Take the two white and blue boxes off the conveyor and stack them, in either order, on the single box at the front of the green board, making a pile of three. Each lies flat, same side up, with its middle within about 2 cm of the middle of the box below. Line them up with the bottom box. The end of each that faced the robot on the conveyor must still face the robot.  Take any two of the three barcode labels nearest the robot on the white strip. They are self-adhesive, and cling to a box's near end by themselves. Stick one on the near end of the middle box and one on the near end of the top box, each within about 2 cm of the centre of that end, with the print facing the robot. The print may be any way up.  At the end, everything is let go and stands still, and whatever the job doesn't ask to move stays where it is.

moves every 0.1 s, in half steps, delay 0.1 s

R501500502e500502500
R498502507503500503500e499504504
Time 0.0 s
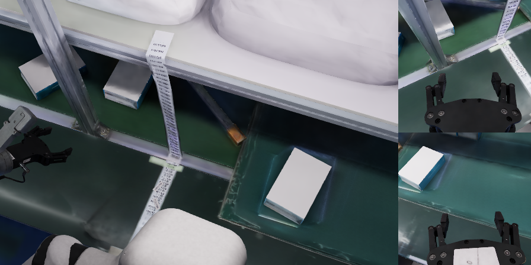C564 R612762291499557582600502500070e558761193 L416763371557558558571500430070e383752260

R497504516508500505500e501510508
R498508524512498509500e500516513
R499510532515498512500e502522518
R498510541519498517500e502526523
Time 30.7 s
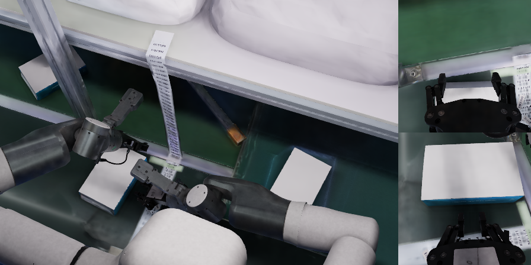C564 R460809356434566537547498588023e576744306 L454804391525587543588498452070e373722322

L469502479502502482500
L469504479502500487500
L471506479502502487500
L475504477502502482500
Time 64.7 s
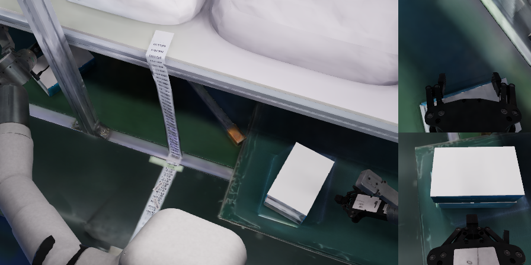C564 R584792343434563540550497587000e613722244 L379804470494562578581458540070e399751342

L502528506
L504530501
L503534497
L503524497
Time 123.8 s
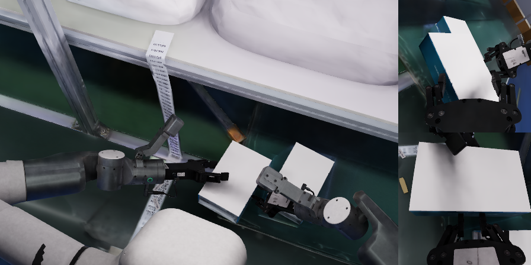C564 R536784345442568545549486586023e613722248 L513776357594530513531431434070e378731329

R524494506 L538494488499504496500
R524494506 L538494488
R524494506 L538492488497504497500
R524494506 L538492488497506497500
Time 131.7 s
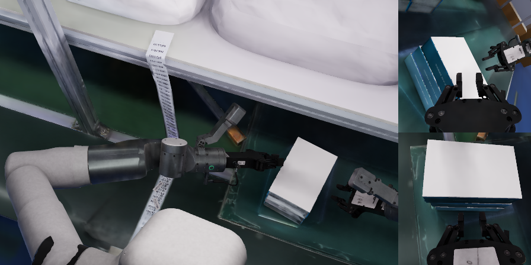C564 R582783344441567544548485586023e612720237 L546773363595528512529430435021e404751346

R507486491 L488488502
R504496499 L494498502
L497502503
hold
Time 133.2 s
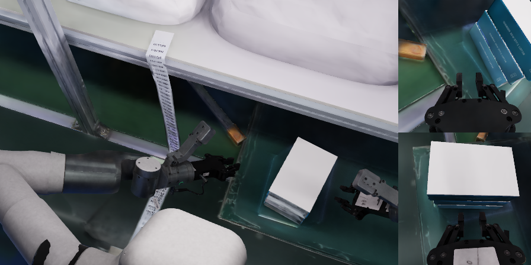C564 R583781343441567545548485586023e612720236 L515802370578549539557469424021e390739340

L362566494526488525500e452456466
L364552483521488522500e454456461
L375536473517488517500e458460460
L389522468516488514500e462464459
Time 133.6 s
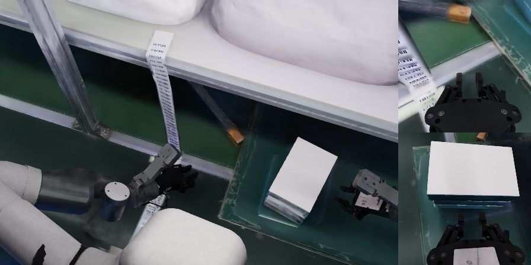C564 R583781343441567545548485586023e612720236 L488812369566552554567492426021e381730333

L404512462512490509500e468468458
L421504463506490506500e471472461
L437502467503490503500e478478468
L458498473504494501500e485486476
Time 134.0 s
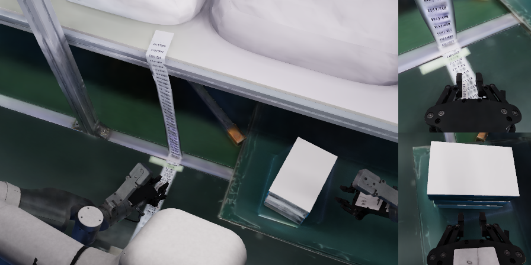C564 R583781343441567545548485586023e612720236 L471813362560550562572500431021e375725326

L474500482e491492486
L490502489e496496495
L497498499
hold
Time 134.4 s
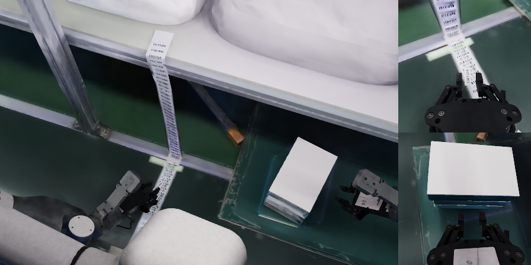C564 R583781343441567545548485586023e612720236 L468813360559550564573501432021e374723324

hold
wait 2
L505504502
L506510506
L507512508
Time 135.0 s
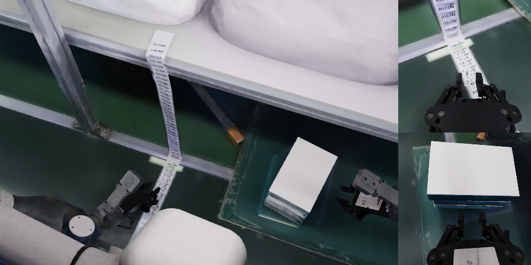C564 R583781343441567545548485586023e612720236 L469814360559550564573501431021e374724325

L505512509
L505510509
L505510507e502514499
L505510507e501514497
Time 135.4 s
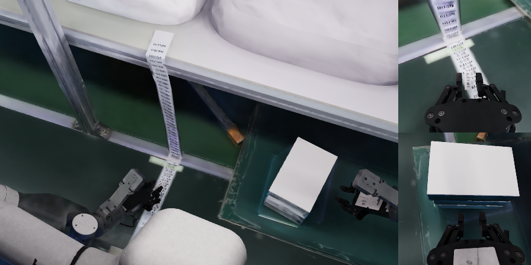C564 R583781343441567545548485586023e612720236 L470815362559549564573501431021e376725327

L501512504
L503510503
L503506501
L501506502
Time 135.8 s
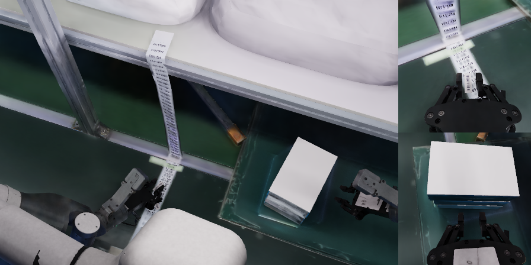C564 R583781343441567545548485586023e612720236 L471816362559550563573501431021e376727327

L499508503
L499508503
L501510502
L501508504
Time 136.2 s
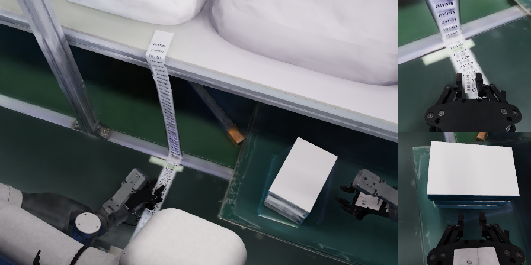C564 R583781343441567545548485586023e612720236 L471817363559550564573501431021e377727328

L501508502
L501508502
L500510500
L498508501
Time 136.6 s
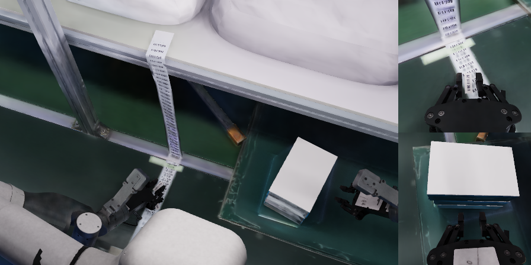C564 R583781343441567545548485586023e612720236 L471818363559549564573501431021e377728329

L498510501
L497512499
L495512498
L495512498
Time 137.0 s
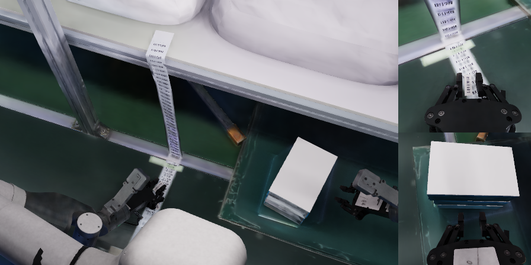C564 R583781343441567545548485586023e612720236 L472818363560548564573501432020e378729329

L495512498
L495512498
L492512496
L492512496
L492512496
L492512496
L492512496
L492512496
L492512496
L492512496
L492512496
L492512496497498503480
L492512496497498503480
L496510495499500503490
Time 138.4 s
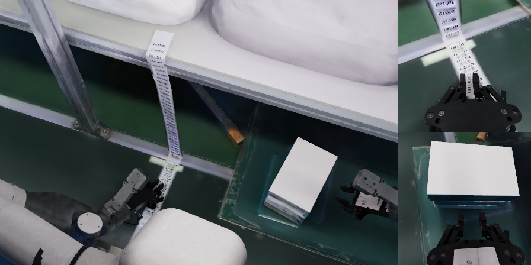C564 R583781343441567545548485586023e612720236 L471819364559549564573501432010e378729329

L496510495499500503491
L496510495499500503491
L496510495496500501491
L496502495
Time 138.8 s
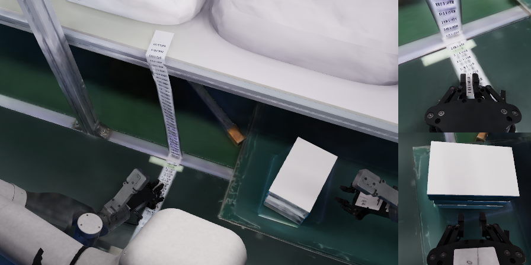C564 R583781343441567545548485586023e612720236 L472819363559548564573501432010e378729329

L494494496
L495488498
L499480503
L501472504
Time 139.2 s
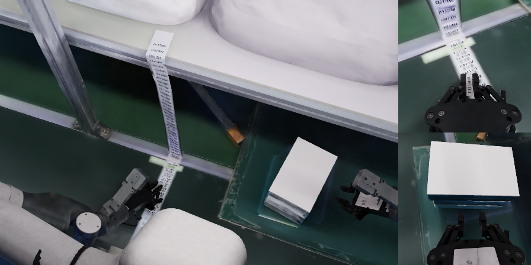C564 R583781343441567545548485586023e612720236 L471817362559551563573500432010e376727327

L501468504
L501466504
L501466504
L502476506
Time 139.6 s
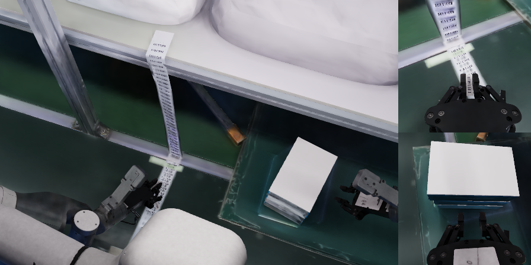C564 R583781343441567545548485586023e612720236 L471812362559551563573500432010e374724324

L502488506
L501494504
L503494503
L503496503
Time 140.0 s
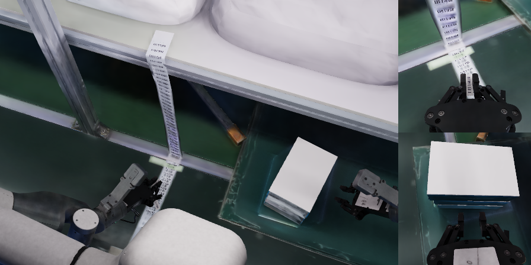C564 R583781343441567545548485586023e612720236 L471810363559550563573500432010e373723323

hold
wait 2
L508500499503504501491e502504506
L524502496508514505491e510510516
L547506489516526509491e520520531
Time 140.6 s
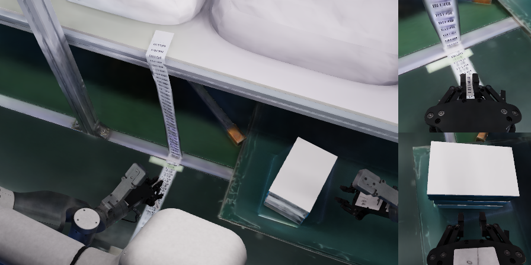C564 R583781343441567545548485586023e612720236 L473810362561549562570503429010e375725325

L569510486523536511491e531528546
L588510479531544514491e544534558
L602508476540550517491e556536567
L613502472550556516491e568536571
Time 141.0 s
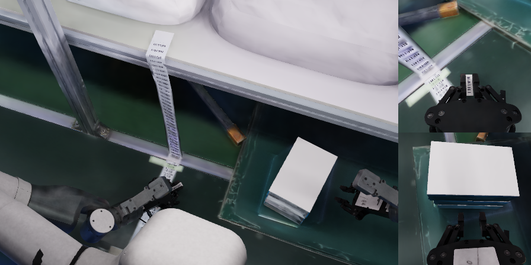C564 R583781343441567545548485586023e612720236 L490811359574543552544528415010e383730336

L621494469558558513491e581532573
L624486466564558511491e592528571
L628474460570556507491e600522566
L626466455575552501491e606516559
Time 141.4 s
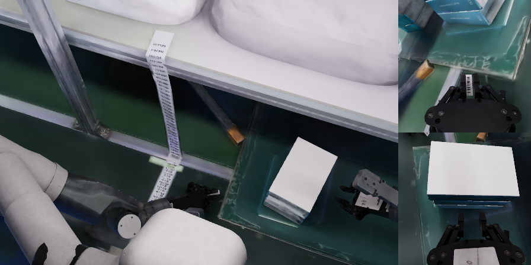C564 R583781343441567545548485586023e612720236 L516808352589529535505569428010e401736349

L621458446573550495491e607510551
L611452441571546491491e604504541
L597450439565540487491e598498531
L581452437556534484491e588496521
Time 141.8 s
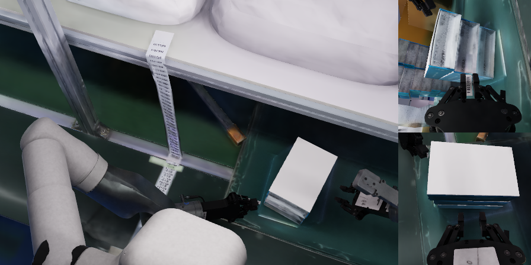C564 R583781343441567545548485586023e612720236 L539797340599510513494596474010e420738358

L564458441545528484491e573496514
L544470452534520488491e554496508
L524484472521512493491e531496504
L509496490508506497491e513498502
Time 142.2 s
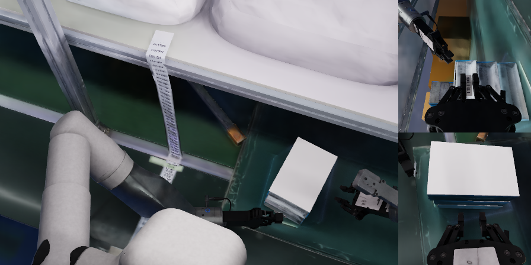C564 R583781343441567545548485586023e612720236 L549790330600499499501600499010e432737361

hold
hold
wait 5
L504500505
L506500511
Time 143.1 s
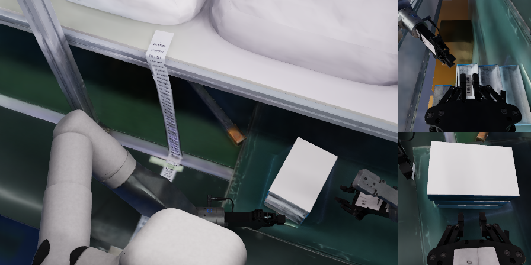C564 R583781343441567545548485586023e612720236 L549790330600499498501600500010e433737361

L507500514
L507500514e478516493
L507500514e476520492
L504500518
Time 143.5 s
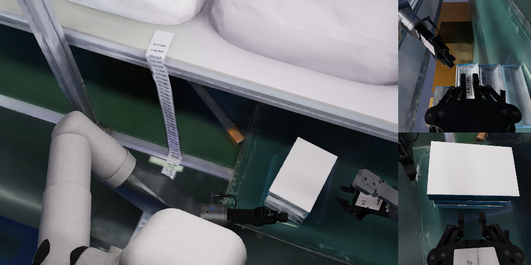C564 R583781343441567545548485586023e612720236 L551790333600499497501600500010e432738360

L505500513
L503502509
L503502509e487512494
L503500508e485514495
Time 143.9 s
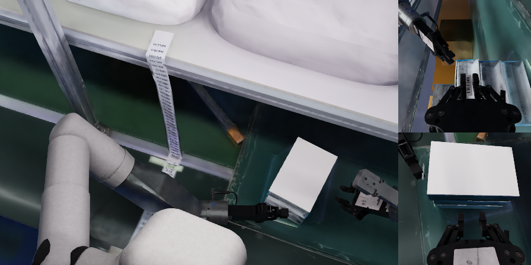C564 R583781343441567545548485586023e612720236 L552790334600499497501600500010e431739360

L502500512
L502500510
L500502506
L502502506
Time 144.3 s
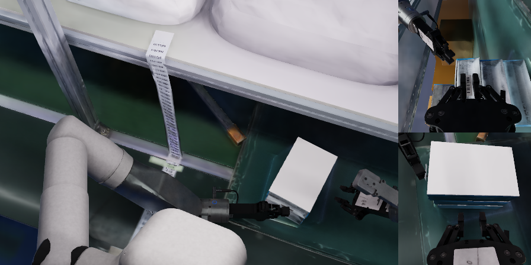C564 R583781343441567545548485586023e612720236 L552790335600499498501600500010e430740359

L503500508
L503500508
L505500507e492508496
L505500507e492508496
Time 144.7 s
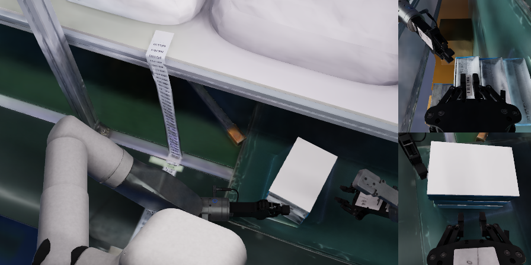C564 R583781343441567545548485586023e612720236 L553790336600499497501600500010e429740359

L501500508
L501502508
L501502508
L501500508
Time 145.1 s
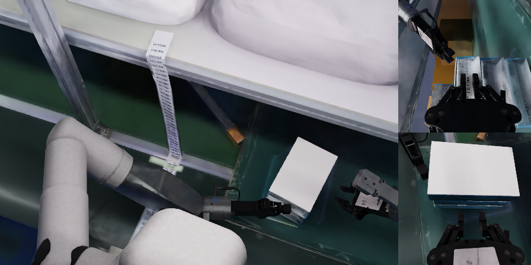C564 R583781343441567545548485586023e612720236 L553790337600499497501600500010e429741359

L500500506
L501500504
L501500504
L499500504
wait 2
L501500502500498500514
L501500502500498500511
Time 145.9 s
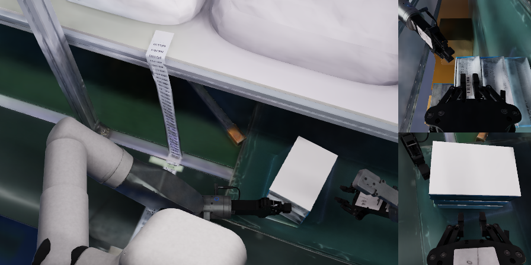C564 R583781343441567545548485586023e612720236 L554790338600499498501600500011e429741359

L499502498500500500508
hold
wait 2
L494498489
L489498483
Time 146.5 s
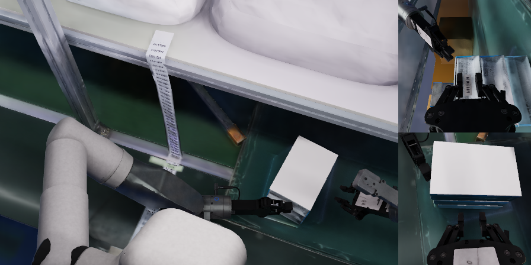C564 R583781343441567545548485586023e612720236 L553790338600499499501600500019e429741359

L493498486
L493490486
L489482483
L491484486
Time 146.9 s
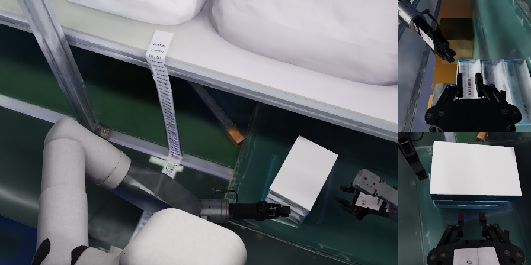C564 R583781343441567545548485586023e612720236 L551789334600499499501600500019e427741359

L494484489
L493478488
L490474484
L490474484
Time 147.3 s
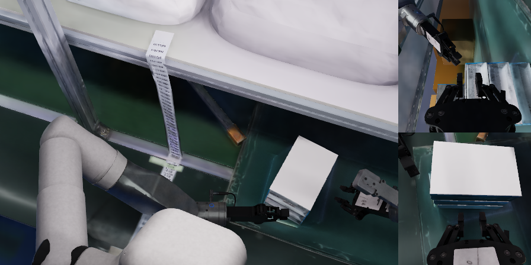C564 R583781343441567545548485586023e612720236 L550785332600499499501600500019e426739359

L493480488
L497488492
L499496498
hold
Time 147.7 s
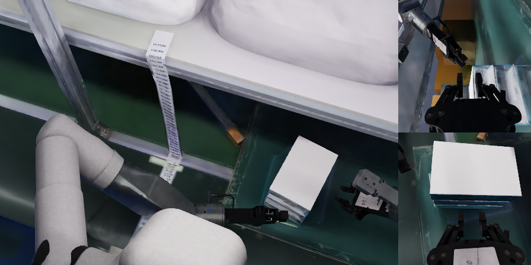C564 R583781343441567545548485586023e612720236 L549782330600499499501600500019e424738359

hold
L496502506497500503500e491496499
L486512520490498512500e471492496
L470520536478496521500e447486489
L454520544469496526500e424478483
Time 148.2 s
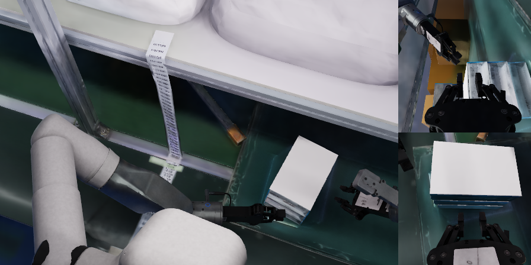C564 R583781343441567545548485586023e612720236 L546786333600508499492599491019e417736357

L438514539463500528500e407474472
L425498527463504526500e398470458
L417478513464506524500e396466446
L413458495468512518500e399466438
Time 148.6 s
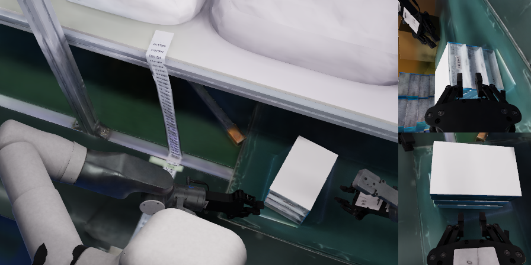C564 R583781343441567545548485586023e612720236 L531788337595528490470589465019e399730350

L412444481474516511500e409466431
L417442477481516507500e422470430
L428444473488516502500e438474435
L445456477494514500500e456480448
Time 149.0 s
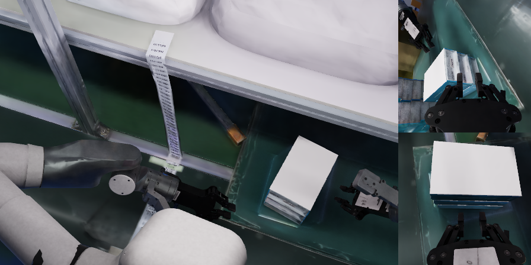C564 R583781343441567545548485586023e612720236 L514777331591532472459580456019e384725338

L468472488498508501500e474488469
L489486498e489494487
L497494499
hold
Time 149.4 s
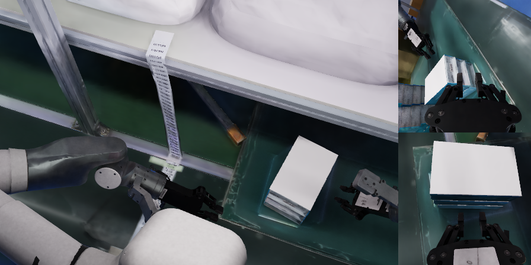C564 R583781343441567545548485586023e612720236 L509774329589532469457579457019e379723332

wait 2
L492508507492494503500e495498491
L465538526475476513500e478494470
L424580542454452525500e461488438
L383614546438434533500e452478413
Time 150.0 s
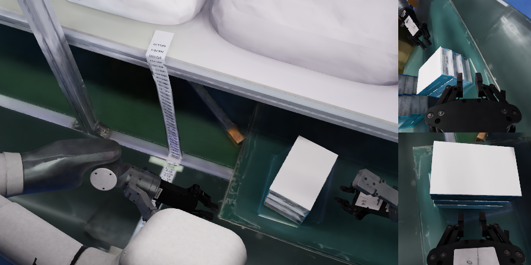C564 R583781343441567545548485586023e612720236 L502781334591534479460566437019e375721325

L351632530426424537500e455468397
L336632506426422535500e462462395
L341614483432428531500e474464397
L369584473445440524500e485468416
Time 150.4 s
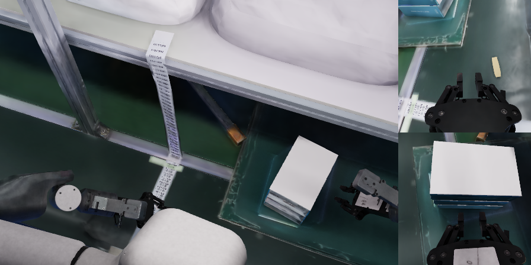C564 R583781343441567545548485586023e612720236 L471806336585552505496515401019e368715308

L417550475467462514500e494478449
L465522485487486505500e499490479
L490508497
hold
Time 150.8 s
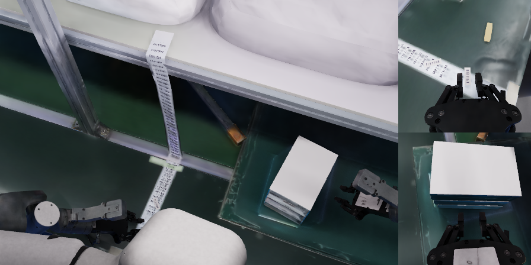C564 R583781343441567545548485586023e612720236 L461812333581558510512501401019e366712299

hold
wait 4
L504504501
L509510501
L511512500500502500500
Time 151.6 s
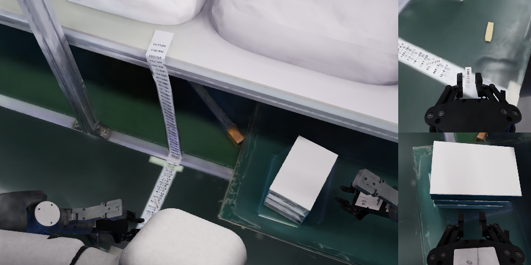C564 R583781343441567545548485586023e612720236 L462813333581558510512501401019e367712301

L509510501
L509508501501502502500
L506508500
L508508499500504500500e505502526
